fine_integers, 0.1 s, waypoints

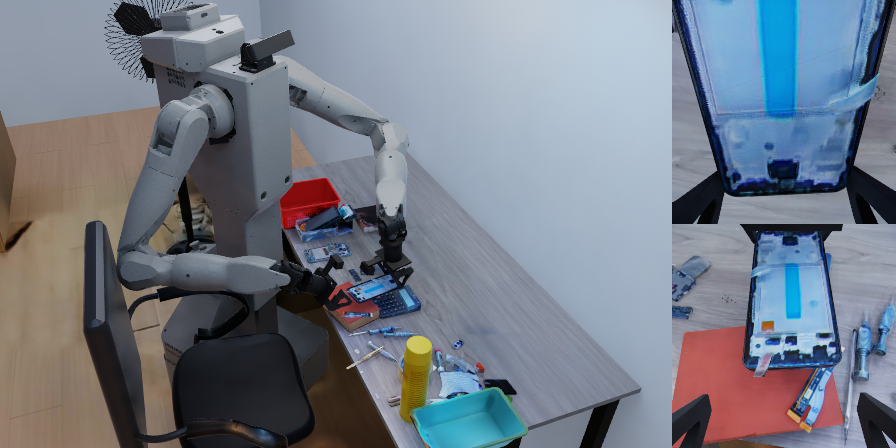R 471 -119 115, 35 71 -61, 89 -45 -1, 89. L 559 44 103, 4 10 -99, -89 45 1, 73. Camera 1248 -1262 1309, -47 68 -56, 82 57 0
47112,-11884,11486,-21016,-12854,-10283,8948,55878,4365,10324,-15998,25995,997,7328

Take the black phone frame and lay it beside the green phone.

48784,-8907,10548,-20964,-12937,-10223,8930,55809,4269,10514,-15970,25997,994,5688
